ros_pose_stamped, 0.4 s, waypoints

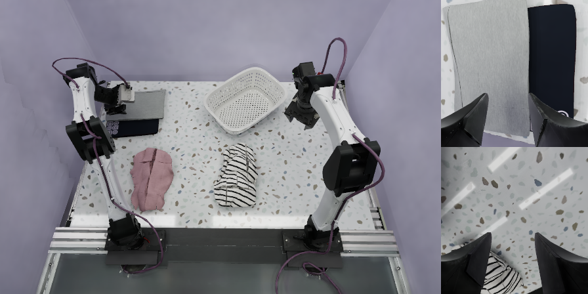R 381 -271 186, 31 -25 -92, -61 -80 2, 55. L 514 408 105, 27 -56 -78, -95 -5 -29, 51. Camera -163 11 970, 49 0 -87, 1 -100 0
right_pose: {position: {x: 0.3814, y: -0.2711, z: 0.1864}, orientation: {x: 0.928, y: -0.311, z: 0.191, w: 0.073}}
right_gripper: {position: 0.0552}
left_pose: {position: {x: 0.5141, y: 0.4076, z: 0.1050}, orientation: {x: 0.653, y: -0.681, z: 0.314, w: 0.103}}
left_gripper: {position: 0.0506}

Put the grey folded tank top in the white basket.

right_pose: {position: {x: 0.3814, y: -0.2713, z: 0.1864}, orientation: {x: 0.927, y: -0.312, z: 0.194, w: 0.075}}
right_gripper: {position: 0.0562}
left_pose: {position: {x: 0.5115, y: 0.3941, z: 0.0449}, orientation: {x: 0.657, y: -0.679, z: 0.313, w: 0.098}}
left_gripper: {position: 0.0501}
